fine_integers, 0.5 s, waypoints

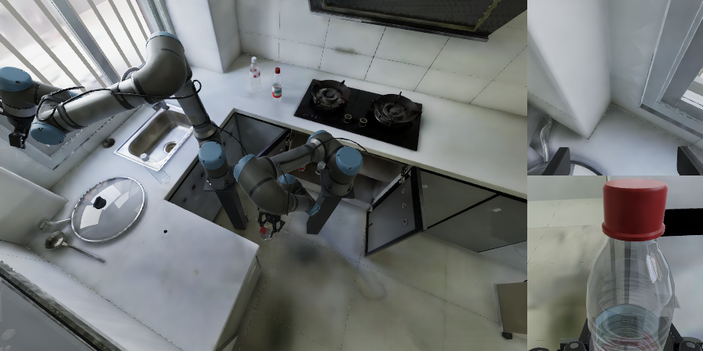R -258 48 629, -79 32 -53, 39 92 -2, 56. L -77 987 1101, -11 63 -77, 98 18 0, 88. Camera -551 0 1698, 51 7 -86, 7 -100 -4
-25791,4821,62915,-4360,-20870,-2188,5552,-7716,98698,110120,-16312,-19492,-5937,8757

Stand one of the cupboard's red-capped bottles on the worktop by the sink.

-13554,13522,70195,-6503,-20136,-3331,1518,-7714,98696,110122,-16316,-19503,-5939,8760
